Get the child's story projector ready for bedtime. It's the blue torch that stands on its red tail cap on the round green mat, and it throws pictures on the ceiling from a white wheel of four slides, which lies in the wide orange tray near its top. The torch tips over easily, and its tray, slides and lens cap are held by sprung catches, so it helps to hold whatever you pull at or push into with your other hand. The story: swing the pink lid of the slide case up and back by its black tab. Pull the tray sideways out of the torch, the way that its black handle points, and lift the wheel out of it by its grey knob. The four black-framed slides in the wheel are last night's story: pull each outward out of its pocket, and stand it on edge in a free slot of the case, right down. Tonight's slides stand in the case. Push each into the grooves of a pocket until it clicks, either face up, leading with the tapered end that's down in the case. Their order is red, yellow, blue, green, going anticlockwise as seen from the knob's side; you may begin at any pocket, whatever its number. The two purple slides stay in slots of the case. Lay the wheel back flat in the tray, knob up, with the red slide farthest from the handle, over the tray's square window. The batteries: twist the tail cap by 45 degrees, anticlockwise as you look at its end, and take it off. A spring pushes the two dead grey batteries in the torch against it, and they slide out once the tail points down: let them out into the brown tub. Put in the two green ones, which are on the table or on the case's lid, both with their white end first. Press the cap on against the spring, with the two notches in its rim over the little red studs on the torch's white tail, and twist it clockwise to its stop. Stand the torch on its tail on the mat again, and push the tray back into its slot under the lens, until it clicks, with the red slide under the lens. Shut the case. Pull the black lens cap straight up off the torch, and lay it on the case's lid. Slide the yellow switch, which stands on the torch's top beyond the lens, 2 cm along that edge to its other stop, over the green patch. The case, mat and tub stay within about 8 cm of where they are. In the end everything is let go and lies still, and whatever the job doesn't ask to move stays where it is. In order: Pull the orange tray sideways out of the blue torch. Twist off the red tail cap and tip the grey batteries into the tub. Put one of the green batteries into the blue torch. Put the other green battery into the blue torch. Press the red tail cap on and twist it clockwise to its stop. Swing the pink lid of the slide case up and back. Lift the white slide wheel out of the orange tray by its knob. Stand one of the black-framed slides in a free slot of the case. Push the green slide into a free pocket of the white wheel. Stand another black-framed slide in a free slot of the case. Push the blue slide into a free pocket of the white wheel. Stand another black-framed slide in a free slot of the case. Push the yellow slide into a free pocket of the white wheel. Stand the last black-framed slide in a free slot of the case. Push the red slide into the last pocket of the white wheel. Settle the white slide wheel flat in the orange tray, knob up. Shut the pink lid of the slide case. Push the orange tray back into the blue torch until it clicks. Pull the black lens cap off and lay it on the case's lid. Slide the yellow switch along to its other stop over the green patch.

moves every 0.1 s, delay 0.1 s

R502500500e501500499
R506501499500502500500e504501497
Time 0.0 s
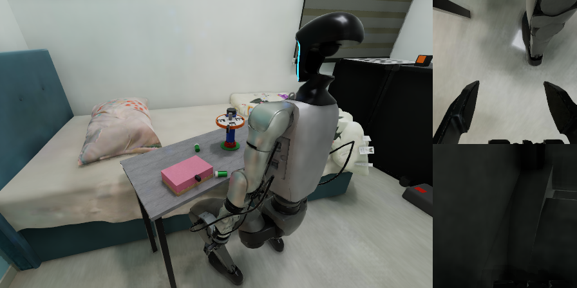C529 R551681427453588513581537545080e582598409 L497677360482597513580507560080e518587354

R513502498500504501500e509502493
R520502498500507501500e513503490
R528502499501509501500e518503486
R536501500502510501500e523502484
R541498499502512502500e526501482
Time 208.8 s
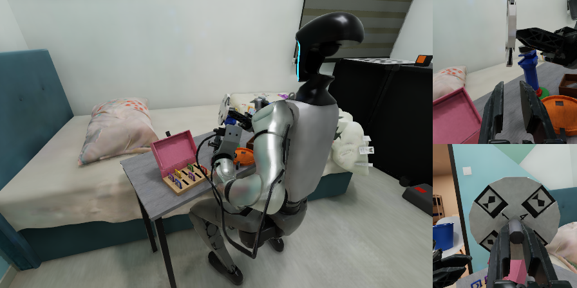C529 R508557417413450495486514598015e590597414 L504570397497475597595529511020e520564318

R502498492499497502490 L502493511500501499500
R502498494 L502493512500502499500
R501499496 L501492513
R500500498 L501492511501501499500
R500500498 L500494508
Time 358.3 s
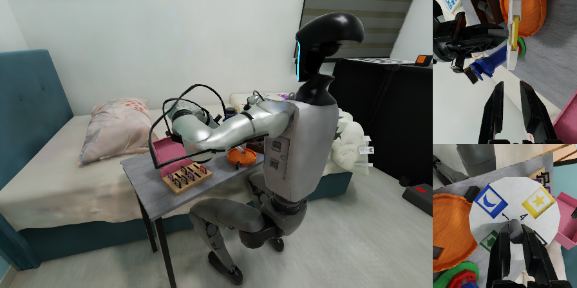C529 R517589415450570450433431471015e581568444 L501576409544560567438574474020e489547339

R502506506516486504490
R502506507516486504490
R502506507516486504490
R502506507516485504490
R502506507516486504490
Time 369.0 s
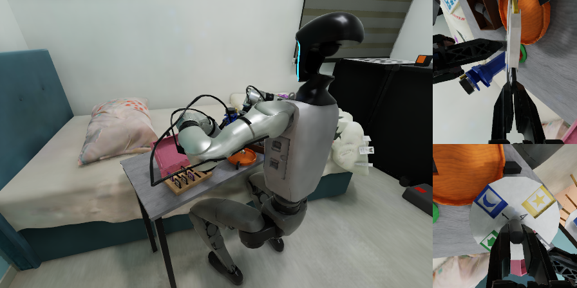C529 R517591417460585467489459409015e570562444 L505583412544558568438575475004e490555340

hold
L497495497
L493491495
L490488494
L493491496
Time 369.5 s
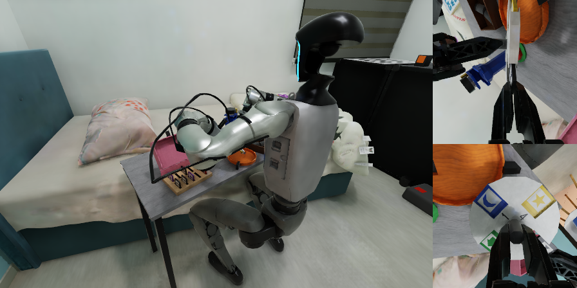C529 R517591417460585466489459409015e570562444 L504581411544559568438575476004e490553340

L493492495
L491491494500500500498
L489490493
L489497493496498504498
L489503493494497507498
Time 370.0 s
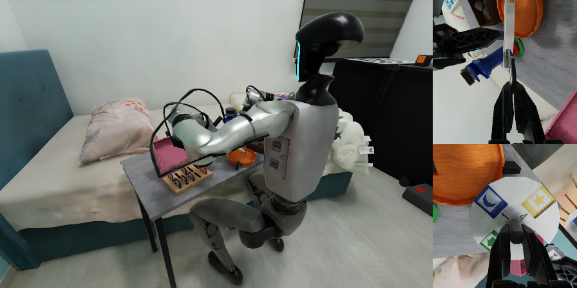C529 R517591417460585466489459409015e570562444 L499579408543561567437573474004e490549339

L489507492493497509498
L491510492492497508498
L491511492492496509498
L490512492491496510498
L494508494494497507498
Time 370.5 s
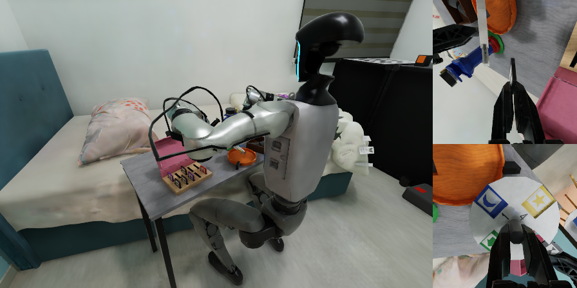C529 R518591417460585466489459409015e570562444 L494582405529574561430560461004e490545338

L494508494494497507498
L493510494494497507498
L490511492492496509498
L493509494494497507498
L492509493494497508498
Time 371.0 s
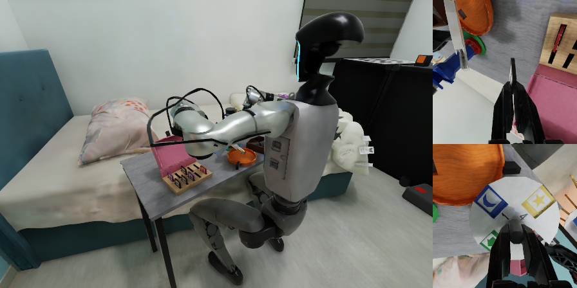C529 R518591417460585466489459409015e570562444 L490586402517582555425547452004e490543337

L492511493493497508498
L489513491491496510498
L492510493493497508498
L492509493493497508498
L490510493493497509498
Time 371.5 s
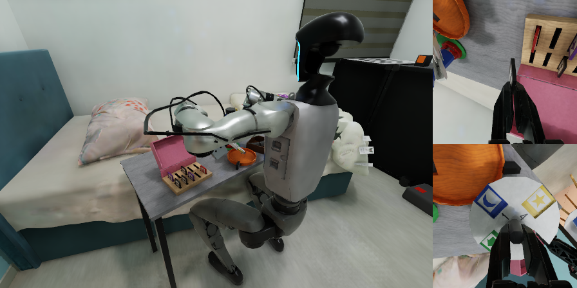C529 R518591417460585466489459409015e570562444 L487590399505588547424534445004e490542337

L489512491492497510498
L491509493494498508498
L491509494494498508498
L490509494493497509498
L490510493492497509498
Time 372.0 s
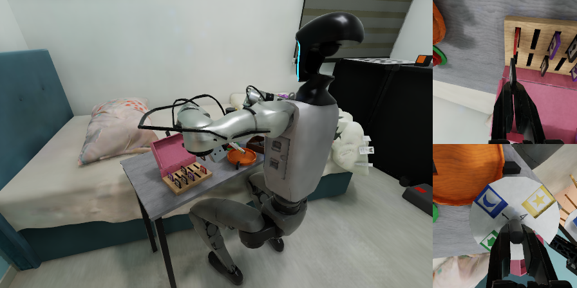C529 R518591417460585466489459409015e570562444 L483593396492592538423518439004e490542338

L492510493493497508498
L494510494495498506498
L495510496496498505498
L495510497497499505498
L496510497497499504498
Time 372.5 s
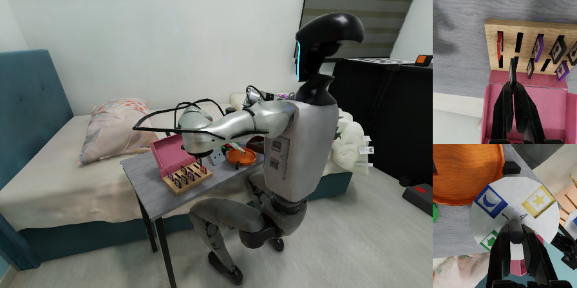C529 R518591417460585466489459409015e570562444 L481597394484594530424508435004e489543339

L496508497497500504498
L497507497497500504498
L497507499499500503498
L499507500
L499506500
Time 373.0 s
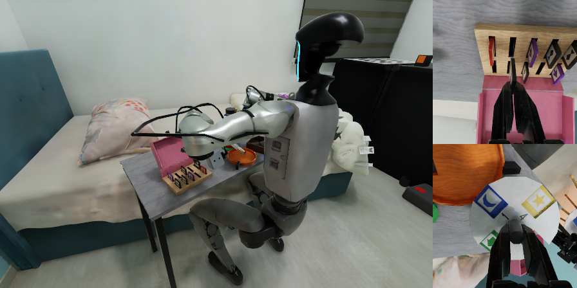C529 R518591417460585466489459409015e570562444 L479600393480594527425503434004e489545339

L500506500
L500506500
L500506500
L499506499
L499505499
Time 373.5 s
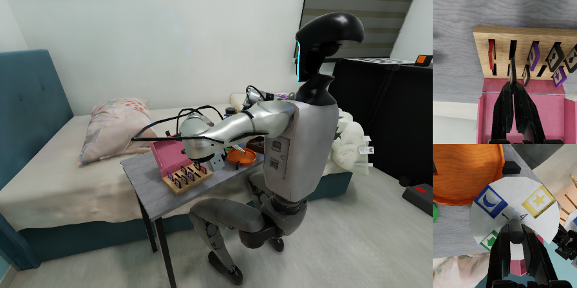C529 R518591417460585466489459409015e570562444 L480602393480594528424503435004e489547339

L499505499
L500505500
L500505499
L499505499
L499505499
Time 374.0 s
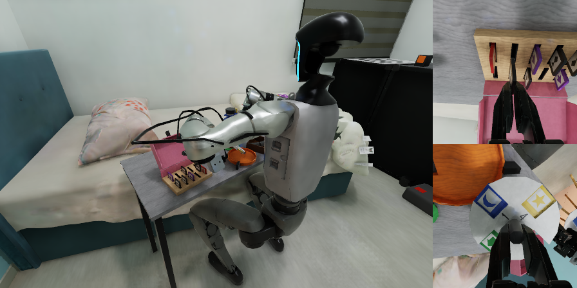C529 R518591417460585466489459409015e570562444 L480603393480594528424503435004e489548339

L499505500
L500505500
L500505499
L499504500
L499503499
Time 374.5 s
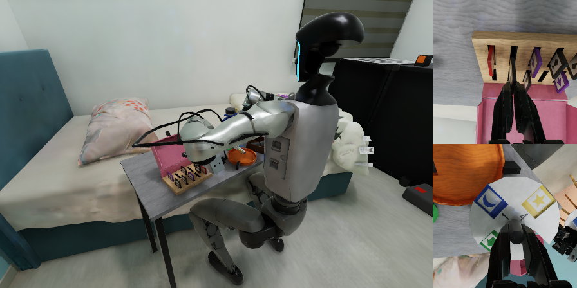C529 R518591417460585466489459409015e570562444 L480604393479594527425503434004e489549339

L499503499
hold
hold
hold
hold
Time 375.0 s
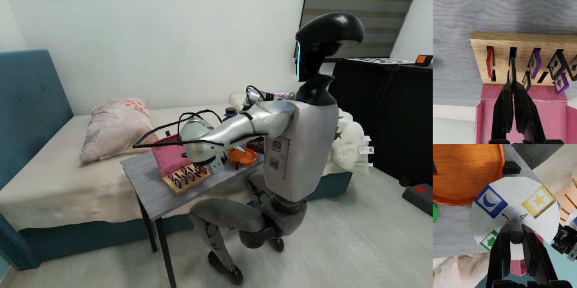C529 R518591417460585466489459409015e570562444 L479605393479594527425503434004e489549339

hold
hold
hold
L501503500499499501498
L501505500
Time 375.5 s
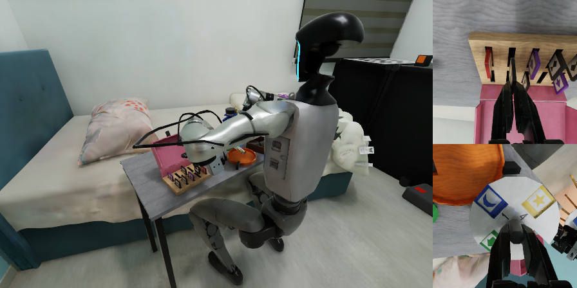C529 R518591417460585466489459409015e570562444 L480605393479594527425502434004e489549339

L500504500
L499503501
L499504501
L500504501
L500504501
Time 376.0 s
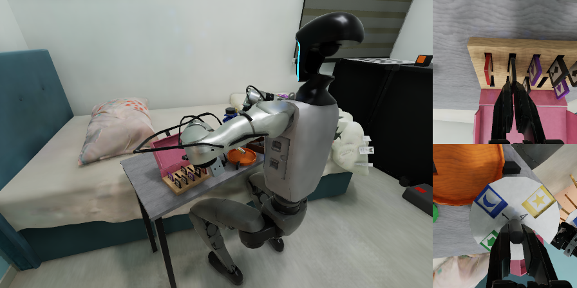C529 R518591417460585466489459409015e570562444 L480607393478594526425501434004e489551340

L500504501
L500504500
L500503500
L500503500
L500503501
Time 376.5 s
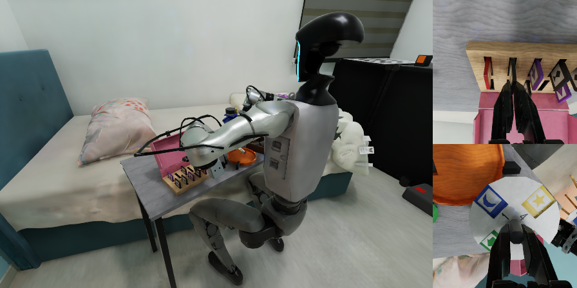C529 R518591417460585466489459409015e570562444 L480609393478594526425501434004e490552340

L500503500
L500503500
L500502500
L500502500
L500502500
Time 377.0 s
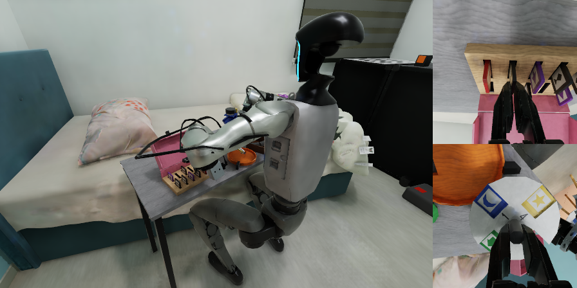C529 R518591417460585466489459409015e570562444 L479610393478594526425501434004e490553340

L501503501
L501503501
L500503500
L501504500
L501504500
